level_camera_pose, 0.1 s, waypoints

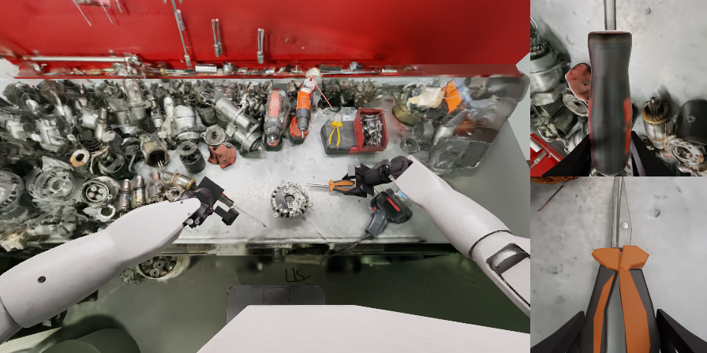R 303 903 355, -62 78 3, 8 2 100, 56. L -162 754 279, 2 85 53, -59 44 -67, 29. Base. Head 0 66. Camera 934, 0 92 40, 100 0 0
R576726339438578503508502600056 L459688320502585553441544433029 B500500500 E500500

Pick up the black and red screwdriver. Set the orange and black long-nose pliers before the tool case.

R575728337438578503507503600039 L467687321505579561438551440013 B500500499
